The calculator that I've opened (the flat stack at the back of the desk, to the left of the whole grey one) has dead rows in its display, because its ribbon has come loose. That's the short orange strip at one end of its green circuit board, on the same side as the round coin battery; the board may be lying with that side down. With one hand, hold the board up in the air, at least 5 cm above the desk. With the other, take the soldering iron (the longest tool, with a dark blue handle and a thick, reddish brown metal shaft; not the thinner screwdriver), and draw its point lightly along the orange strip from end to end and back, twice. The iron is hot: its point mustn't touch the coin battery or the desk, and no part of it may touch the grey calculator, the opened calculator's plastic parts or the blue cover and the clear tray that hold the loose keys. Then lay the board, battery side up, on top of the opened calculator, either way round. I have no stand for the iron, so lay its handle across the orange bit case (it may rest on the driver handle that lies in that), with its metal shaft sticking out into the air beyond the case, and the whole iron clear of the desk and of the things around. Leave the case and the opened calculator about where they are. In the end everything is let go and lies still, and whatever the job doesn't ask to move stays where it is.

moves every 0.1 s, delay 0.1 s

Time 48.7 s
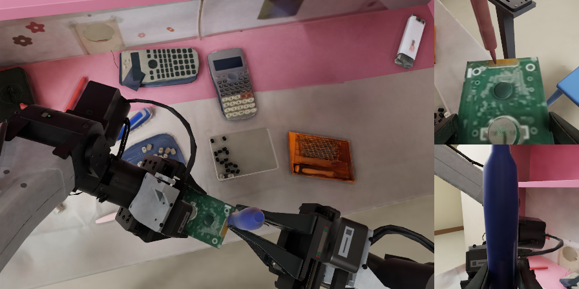C573 R510586250409480536537500593020 L501621254580552471461508408066

R495507491498496498490 L500498498
R495507491498496497490 L500498497
R495507491498496497490 L500499497
R496506492499496498490 L500498497
R496506492499496498490 L501498497
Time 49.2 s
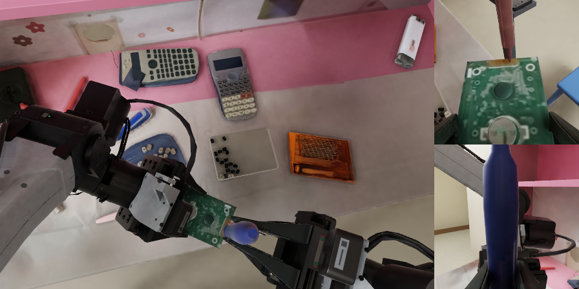C573 R508587247408480533534500594020 L500621254580552471461508408066

R495506490498496498490 L501498497
R495506489498496498490 L501498497
R496506492498497498490 L501498496
R497506494499497498490 L501498497
R497506495499498498490 L500498497
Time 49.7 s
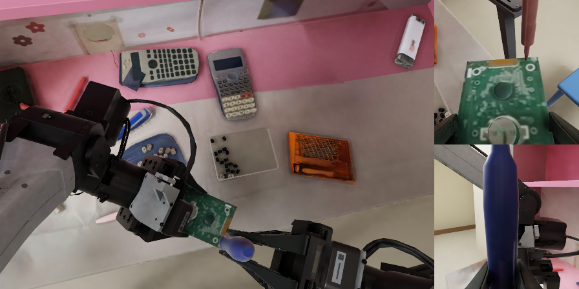C573 R507586244406480529530500595020 L501621254581551471462508408066

R498507498498498498490 L500498497
R499507501498499498490 L500498497
R500507505498501497490 L500498497
R501507508498502497490 L500498498
R502506509499502498490 L500498498
R501506509499502498490 L500497498
R502506511498503498490 L500497498
